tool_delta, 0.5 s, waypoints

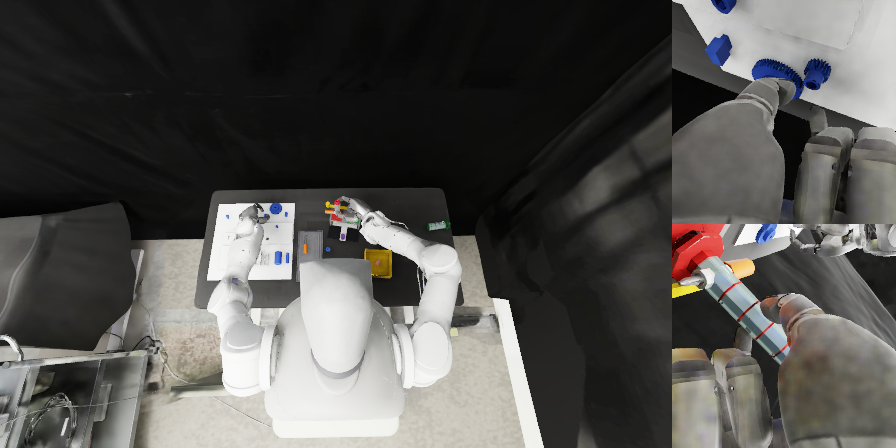R 2 1114 521, -82 56 15, -19 -1 -98, 20, tips -39 -81 196, -38 -109 196, -19 -77 100, 0 -79 94, 19 -84 81. L -352 1222 547, 29 91 31, -73 0 68, 25, tips -42 81 195, -40 113 196, -17 76 101, 2 78 95, 22 81 85. Camera 1268, -1 93 37, 100 1 0

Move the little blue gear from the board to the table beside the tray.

R505501504500500500480t500501500i500500500r500500500 L500500500500500500503t500501500i500499500
